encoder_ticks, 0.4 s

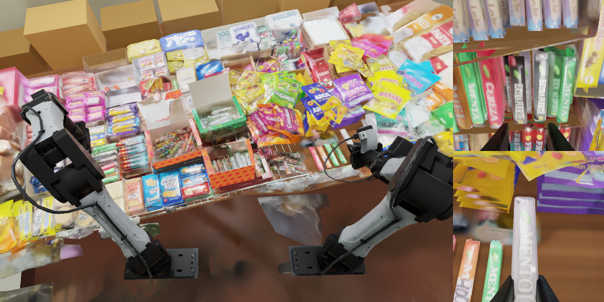R joints -38 111 42 19 -37 -44, 370 -406 106, 78 15 -61, 28 -95 13, 16. L joints 37 129 108 -65 -1 -68, 361 516 159, 4 6 -100, 97 25 6, 26. Camera -44 38 922, 45 1 -89, -2 -100 -2
1611,3309,2525,2268,1631,1543,16,2468,3514,3278,1309,2032,1276,26

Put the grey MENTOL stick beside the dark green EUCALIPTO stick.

1570,3503,2655,2269,1620,1536,0,2481,3634,3338,1306,2032,1279,26
